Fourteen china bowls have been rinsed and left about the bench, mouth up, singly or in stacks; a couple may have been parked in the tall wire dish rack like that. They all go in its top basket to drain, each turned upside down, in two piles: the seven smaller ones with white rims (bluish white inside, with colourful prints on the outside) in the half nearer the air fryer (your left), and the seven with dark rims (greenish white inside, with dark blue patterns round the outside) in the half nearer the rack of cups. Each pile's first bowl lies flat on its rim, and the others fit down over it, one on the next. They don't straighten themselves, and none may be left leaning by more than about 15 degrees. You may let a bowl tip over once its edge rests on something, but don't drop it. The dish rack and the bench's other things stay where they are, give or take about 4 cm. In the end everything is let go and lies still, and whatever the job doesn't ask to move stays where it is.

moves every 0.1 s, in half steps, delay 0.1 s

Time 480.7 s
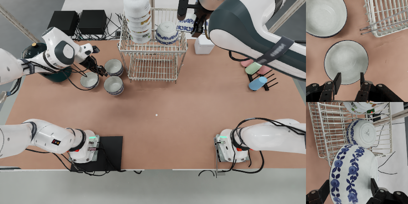C569 R544594379503584553514447584076e626564262 L410682371534594496589467469040e370563269

R454526574528472490490 L444562534498502528500
R448530580528472492490 L454564532498502524500
R444532582526472492490 L466564528500502520500
R442532584526472492490 L474562526500502516500
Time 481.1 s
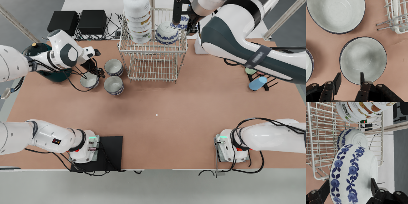C569 R536597390495576565503435576076e625565265 L401692374521598495592478469040e373564275

R456524566520478492490 L484546524500502512500
R456528566522480494490 L492540520500502508500
R456530566524480496490 L498536518502502506500
R454532568526480498490 L500534518
